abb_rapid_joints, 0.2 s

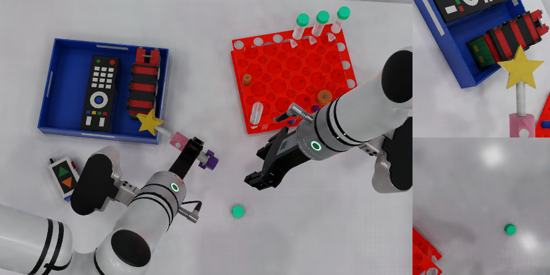R joints 103 71 -25 79 1 37 -238, 337 -47 183, -6 40 -91, -88 41 24, 41. L joints -68 -92 -4 -105 -12 62 -8, 381 53 97, 58 -24 -78, 62 -48 61, 24. Camera 172 31 932, 27 0 -96, 0 -100 0
T_ROB_R: MoveAbsJ [103.1,70.6,-24.7,78.5,0.6,36.8,-238.1], vmax, fine, tool0;
T_ROB_R: g_MoveTo 40.7;
T_ROB_L: MoveAbsJ [-68.2,-91.8,-4.3,-104.6,-11.9,61.6,-8.1], vmax, fine, tool0;
T_ROB_L: g_MoveTo 23.9;

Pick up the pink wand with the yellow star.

T_ROB_R: MoveAbsJ [107.9,69.3,-25.6,76.8,2.5,39.5,-232.6], vmax, fine, tool0;
T_ROB_R: g_MoveTo 41.6;
T_ROB_L: MoveAbsJ [-64.4,-95.5,7.7,-107.5,14.7,70.8,-5.1], vmax, fine, tool0;
T_ROB_L: g_MoveTo 0.0;
